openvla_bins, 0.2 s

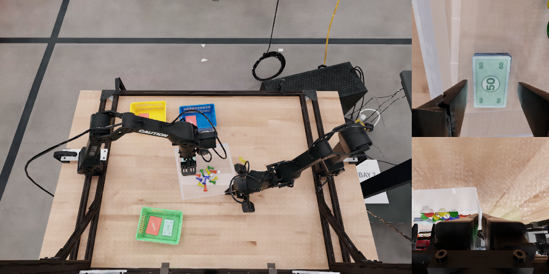R 85 214 1004, -76 37 53, 13 89 -43, 2. L -71 90 1066, 0 42 91, 10 91 -41, 42. Camera 1036, -1 -41 -91

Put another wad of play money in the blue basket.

128 128 128 128 128 128 0 128 129 131 128 128 128 132
